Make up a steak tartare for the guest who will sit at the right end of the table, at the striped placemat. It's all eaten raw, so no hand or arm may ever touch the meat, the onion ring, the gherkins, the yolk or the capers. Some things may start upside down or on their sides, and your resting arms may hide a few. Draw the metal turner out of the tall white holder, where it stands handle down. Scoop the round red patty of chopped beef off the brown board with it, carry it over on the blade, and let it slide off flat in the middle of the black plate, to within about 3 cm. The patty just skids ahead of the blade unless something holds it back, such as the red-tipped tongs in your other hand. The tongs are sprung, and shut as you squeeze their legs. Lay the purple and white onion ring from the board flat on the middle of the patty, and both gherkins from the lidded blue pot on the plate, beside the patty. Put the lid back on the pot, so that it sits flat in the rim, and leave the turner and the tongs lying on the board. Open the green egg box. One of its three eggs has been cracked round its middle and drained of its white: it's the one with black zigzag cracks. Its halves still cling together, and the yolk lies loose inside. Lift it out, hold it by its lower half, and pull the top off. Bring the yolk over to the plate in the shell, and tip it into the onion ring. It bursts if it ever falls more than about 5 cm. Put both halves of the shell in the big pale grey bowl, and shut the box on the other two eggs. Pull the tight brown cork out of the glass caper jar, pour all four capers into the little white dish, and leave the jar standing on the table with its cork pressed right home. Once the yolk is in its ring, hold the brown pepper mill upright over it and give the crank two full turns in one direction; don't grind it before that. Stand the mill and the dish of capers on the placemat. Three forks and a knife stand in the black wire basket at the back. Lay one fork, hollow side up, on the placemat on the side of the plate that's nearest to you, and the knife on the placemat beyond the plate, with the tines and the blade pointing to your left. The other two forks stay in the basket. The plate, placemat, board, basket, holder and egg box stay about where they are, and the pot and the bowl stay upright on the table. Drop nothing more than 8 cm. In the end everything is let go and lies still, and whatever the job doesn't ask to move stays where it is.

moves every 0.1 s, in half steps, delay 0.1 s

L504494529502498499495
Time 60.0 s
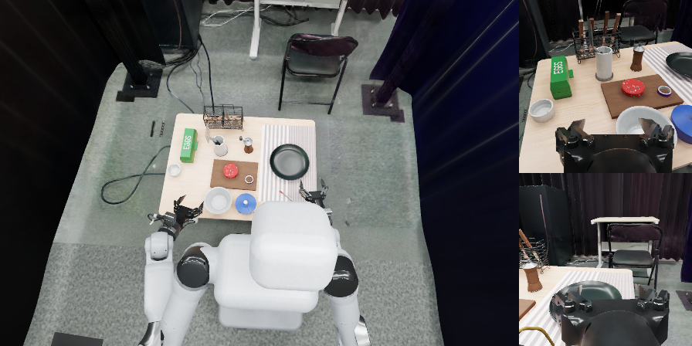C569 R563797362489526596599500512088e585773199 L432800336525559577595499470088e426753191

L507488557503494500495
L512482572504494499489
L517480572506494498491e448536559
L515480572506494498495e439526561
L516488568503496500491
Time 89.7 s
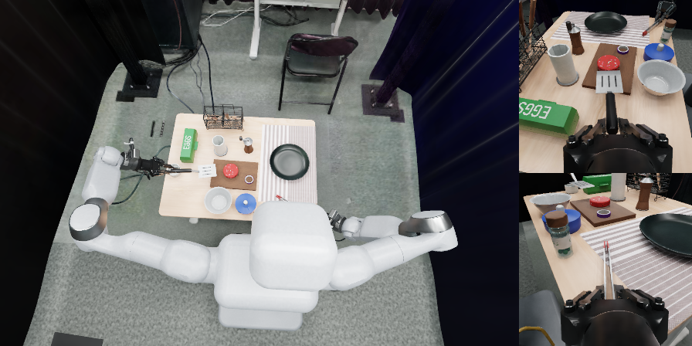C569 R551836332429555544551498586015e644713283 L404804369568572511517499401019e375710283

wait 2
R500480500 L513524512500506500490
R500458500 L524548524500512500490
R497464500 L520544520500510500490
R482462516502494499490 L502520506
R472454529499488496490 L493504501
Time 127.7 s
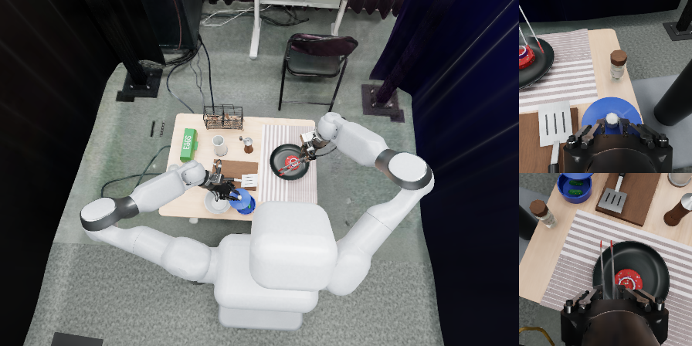C569 R549797375475597492466499594020e613680318 L479811339558581488482498402022e377715289

R436498466500482497500 L447472543504494502490e491500474
R437500467502484499500 L447476540
R437500464502484499500e482504516 L446478539
R437500464502482499500e480508517 L444476543501496502490
R435502461500482500500 L446474544503494503490
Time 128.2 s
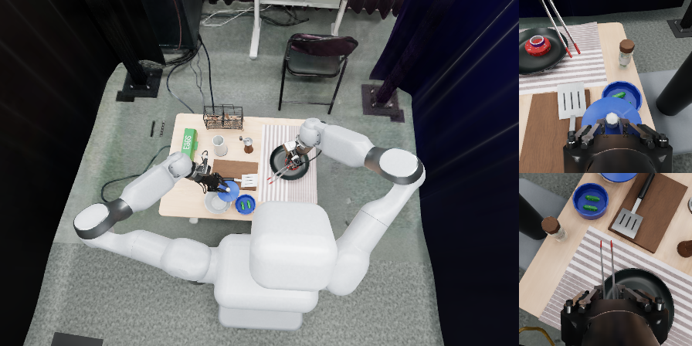C569 R535797368478597490454499589020e608679322 L467807346557581490485498401022e376714285

R439502463499482498500 L447474543
R439502463499482498500 L449474542504496502490
R444502466502484499500 L450476540
R465502478502490499500 L468480527
R471500482500492500500 L487488516
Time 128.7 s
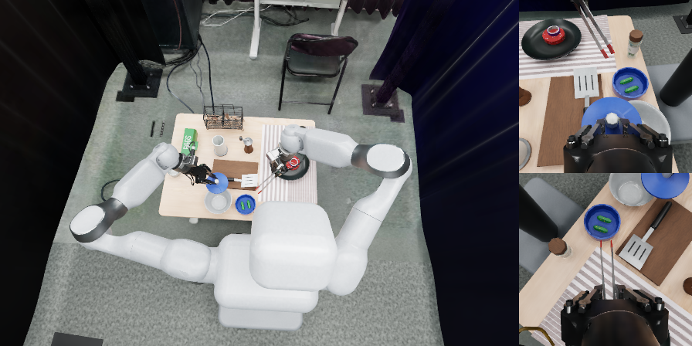C569 R520797360481597487441499581020e600678327 L455802354556583492488499401022e375713283

R470500484500492500500e486510512 L498492507
R469502482500492500500e486510512 L501494504
R476502484500494500500 L501494504
R480502489500496500500 L501494504
R482500492500496500500 L501494504
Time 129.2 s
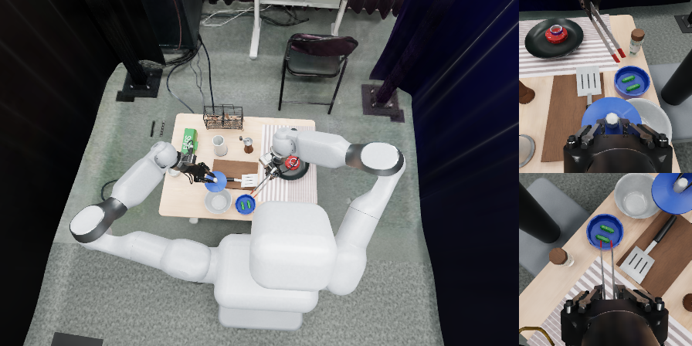C569 R513797356482597486436499577020e596679329 L454802355556583493488499401022e375713283

R485502492 L500496503
R488502492500496500500 L500496503
R488502492 L500496503
R488500492500496500500 L500496503
R489500494 L500496503
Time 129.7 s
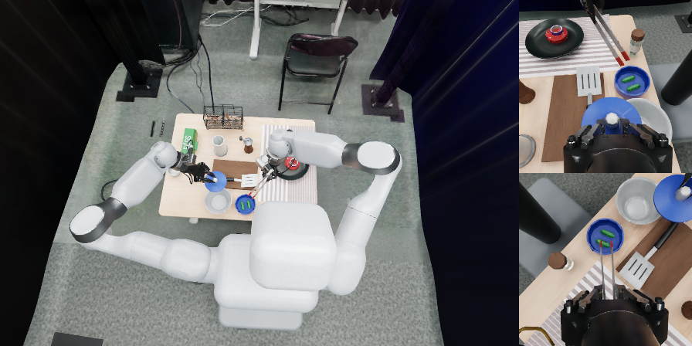C569 R511797354483597486434499575020e594679330 L454802355556583493488499401022e375713283

R493500495 L500496503
hold
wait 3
R490504501500488500500
R483506502500478500500
R477506507502470499500
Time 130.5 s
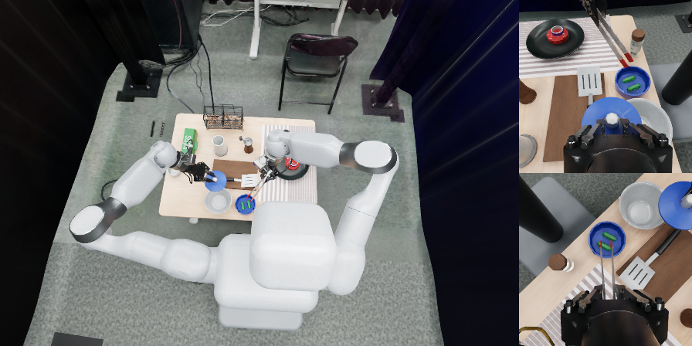C569 R508798353484597484428500569020e590680331 L454801356556583493488500401022e375713283

R472506508503464497500
R470506508502462499500e467530520
R471508509503462500500e473538521
R468508509501464502500
R467506505502464499500
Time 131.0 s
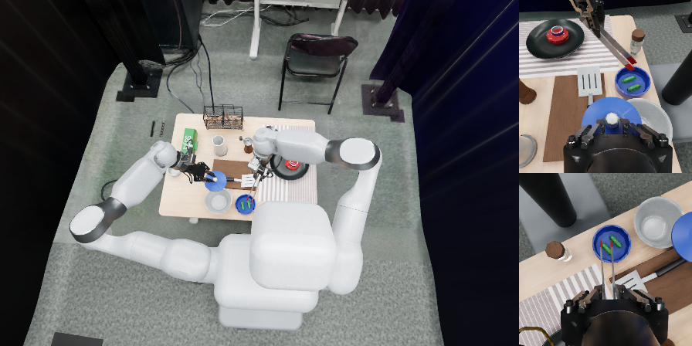C569 R501799354491598482409499542020e582684336 L454801356556583493488500401022e375713283

R469506511502464499500
R471508509502462499500e471538515
R484504509503480500500e494538511
R480504501501484502500
R484504506502476499500
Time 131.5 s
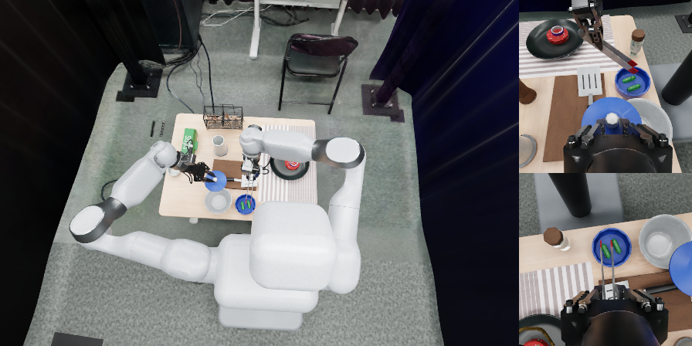C569 R495801355497598481401499515020e573690339 L454801356556583493488500401022e375713283

R481506503500476500500
R492502507500490500500e493518504
R492502507502490499500e495518504
R488504505501486502500
R484504503500484500500
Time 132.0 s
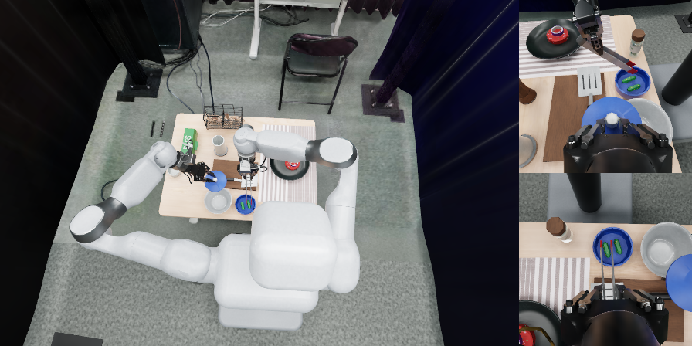C569 R491802356500598482400500498020e569693340 L454801356556583493488500401022e375713283

R487504506502484499500
R490502504502486499500
R497500503
R501500504e504510502
R501500504e507510502
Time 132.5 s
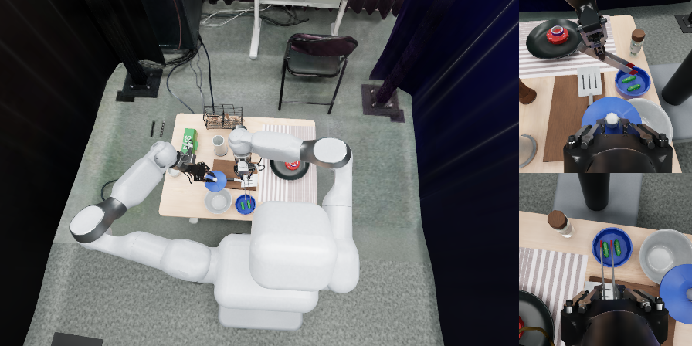C569 R489802356503598482401500487020e565694341 L454801356556583493488500401022e375713283

hold
R501500504
R503500503
R503500503
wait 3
R501514502
R500530500501500502500
R499542498
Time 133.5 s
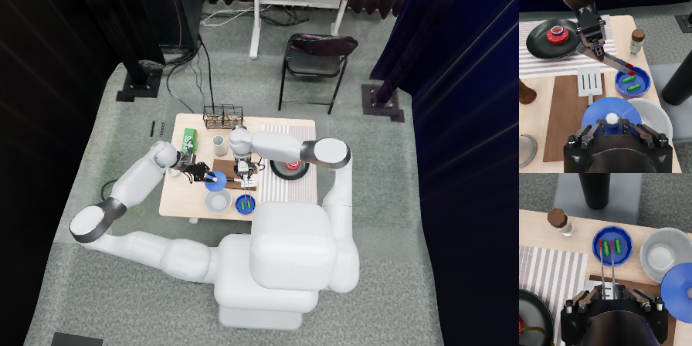C569 R488805357502599483401500487020e566698341 L454801356556583493488500401022e375713283

R502548496
R503538497e504540505
R502526499e508536503
R497512500500500503490
hold
